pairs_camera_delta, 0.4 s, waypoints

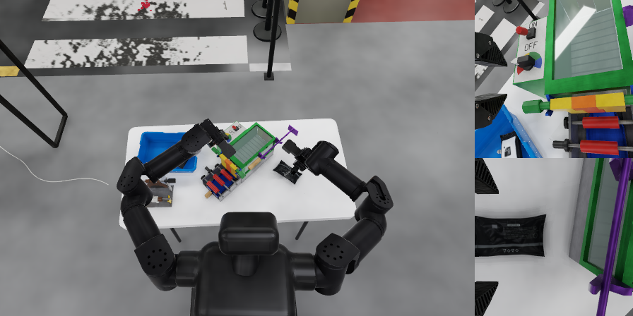R 278 48 1419, -17 23 96, 62 -73 29, 108. L -98 -94 1315, 1 -5 100, -77 64 4, 38. Camera 1377, -1 -47 -88

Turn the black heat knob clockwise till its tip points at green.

R: position x=+0 y=+0 z=+0 grip=+1 | L: position x=+48 y=-39 z=+13 rotation rx=+2.3 ry=-25.0 rz=+7.4 grip=+1
